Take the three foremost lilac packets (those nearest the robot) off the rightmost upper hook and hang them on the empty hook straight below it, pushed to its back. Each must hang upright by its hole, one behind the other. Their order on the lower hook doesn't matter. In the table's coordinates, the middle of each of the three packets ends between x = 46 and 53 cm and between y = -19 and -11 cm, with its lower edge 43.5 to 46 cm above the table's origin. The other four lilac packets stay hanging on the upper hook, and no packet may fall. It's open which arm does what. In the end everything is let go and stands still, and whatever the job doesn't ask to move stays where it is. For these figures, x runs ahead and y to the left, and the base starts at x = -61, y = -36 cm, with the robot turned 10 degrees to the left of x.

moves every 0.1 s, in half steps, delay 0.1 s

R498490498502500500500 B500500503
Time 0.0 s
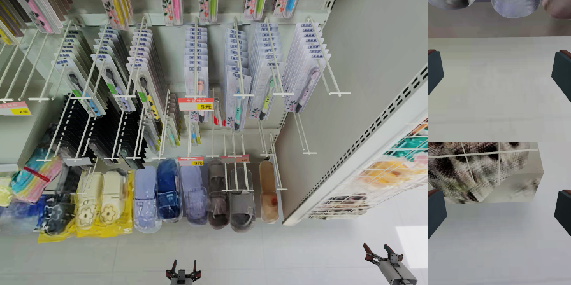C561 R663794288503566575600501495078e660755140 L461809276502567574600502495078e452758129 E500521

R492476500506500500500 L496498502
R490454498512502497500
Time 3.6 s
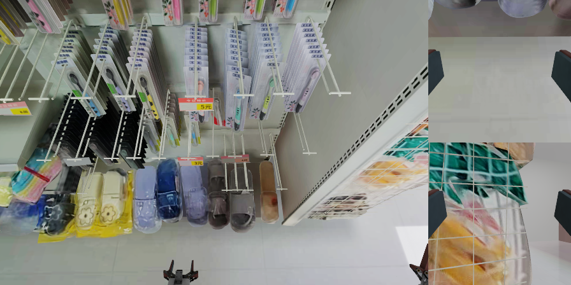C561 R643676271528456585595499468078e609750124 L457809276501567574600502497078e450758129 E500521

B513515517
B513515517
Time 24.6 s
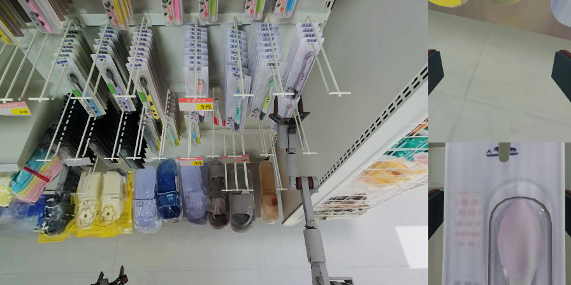C561 R562679400497452588600501504078e577722242 L382809269481567571597502524078e415758125 E500521

hold
hold
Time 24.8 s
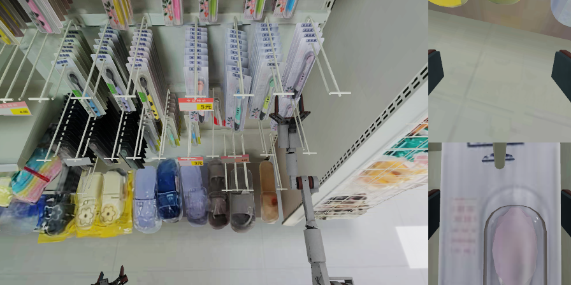C561 R562678400497452588600501504078e577722242 L382809269481567571597502524078e415758125 E500521

R500500492
R501502482
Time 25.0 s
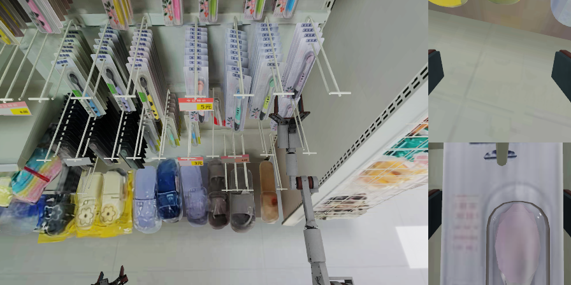C561 R562678400497452588600501504078e577722242 L382809269481567571597502524078e415758125 E500521

R502506459
R501510440
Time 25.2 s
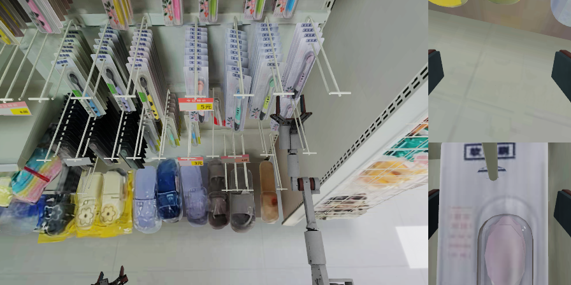C561 R563678398497452587600500503078e577724240 L382809269481567571597502524078e415758125 E500521

R499512421
R501514407
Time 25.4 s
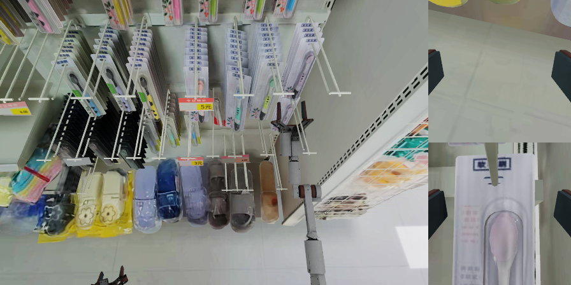C561 R563679388497452588600500503078e576732231 L382809269481567571597502524078e415758125 E500521

R501516389
R502514377
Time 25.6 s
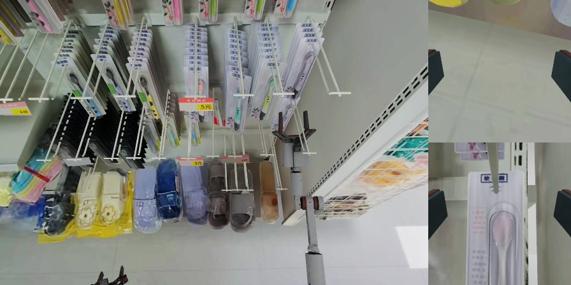C561 R564680380497452588600500503078e577738224 L382809269481567571597502524078e415758125 E500521

R503510381
R503506389
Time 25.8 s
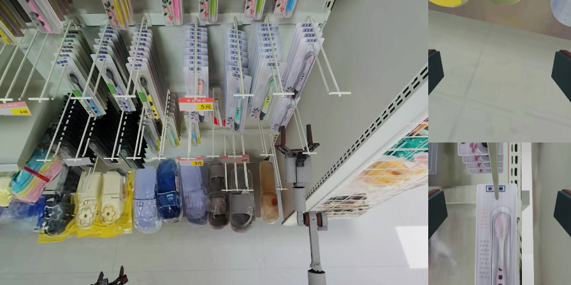C561 R564680366497452587600500503078e578745212 L382809269481567571597502524078e415758125 E500521

R501504407
R502504420
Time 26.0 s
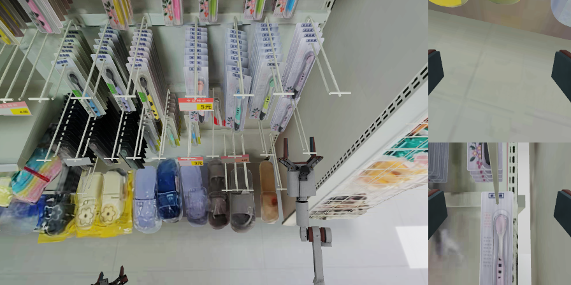C561 R564681355497452587600500503078e579749203 L382809269481567571597502524078e415758125 E500521

R502504436
R502502451
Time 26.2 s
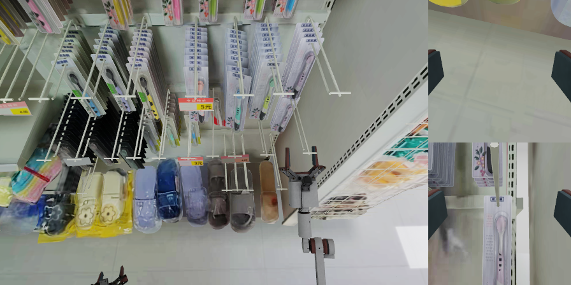C561 R565681347497452587600500503078e580752196 L382809269481567571597502524078e415758125 E500521

R500502467
R499500481
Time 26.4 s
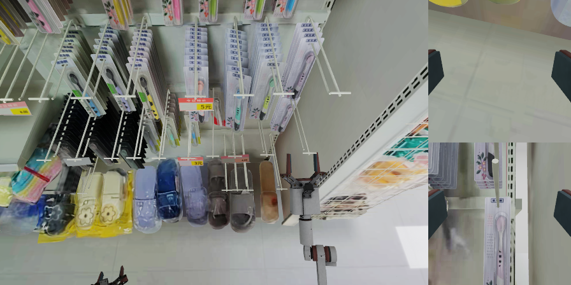C561 R565681343497452587600500503078e581753191 L382809269481567571597502524078e415758125 E500521

R500500492
hold
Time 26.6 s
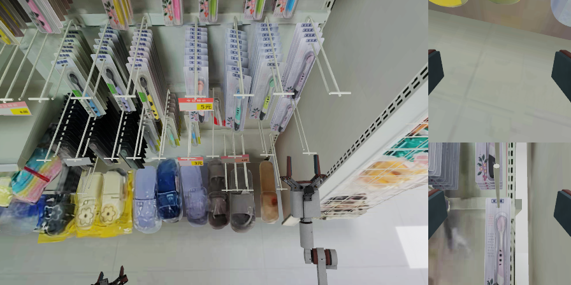C561 R565681341497452588600500503078e581753190 L382809269481567571597502524078e415758125 E500521

hold
hold
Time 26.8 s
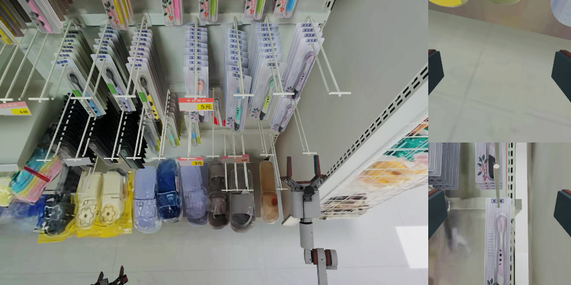C561 R565681341497452588600500503078e581753190 L382809269481567571597502524078e415758125 E500521

hold
hold
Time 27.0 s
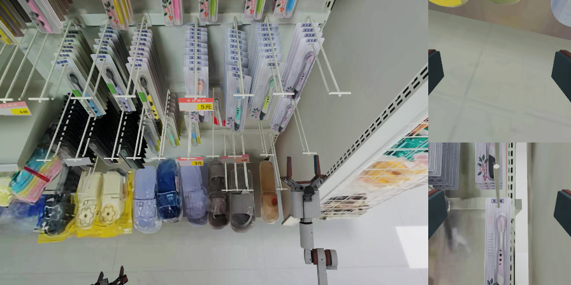C561 R565681341497452588600500503078e581753190 L382809269481567571597502524078e415758125 E500521

hold
hold
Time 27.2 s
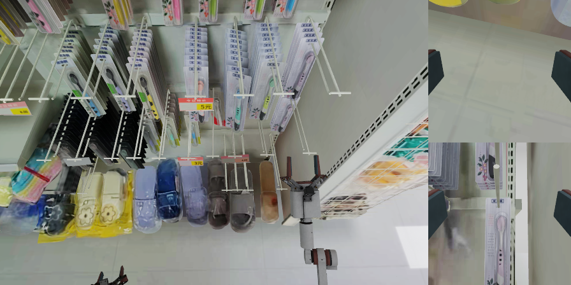C561 R565681341497452588600500503078e581753190 L382809269481567571597502524078e415758125 E500521

hold
hold
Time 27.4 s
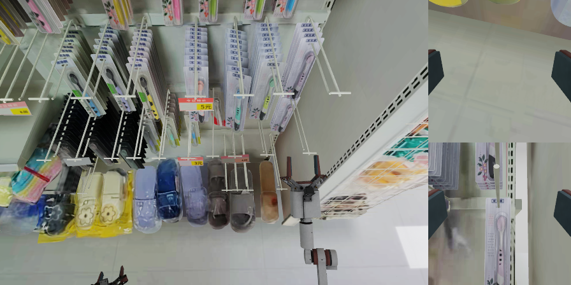C561 R565681341497452588600500503078e581753190 L382809269481567571597502524078e415758125 E500521

hold
hold
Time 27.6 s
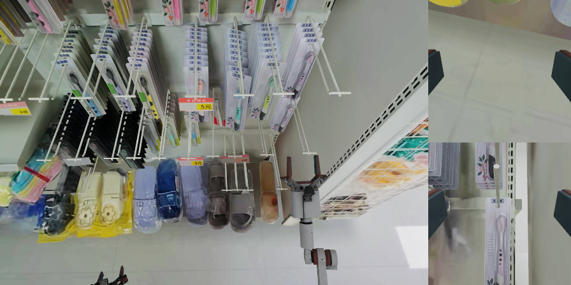C561 R565681341497452588600500503078e581753190 L382809269481567571597502524078e415758125 E500521

hold
hold
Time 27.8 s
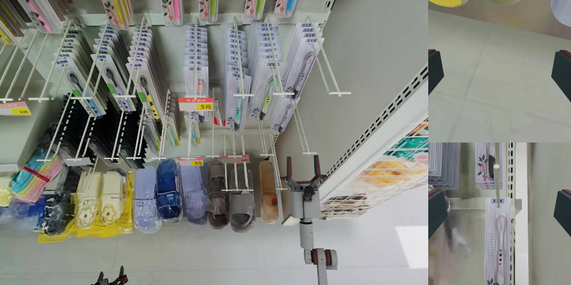C561 R565681341497452588600500503078e581753190 L382809269481567571597502524078e415758125 E500521

done
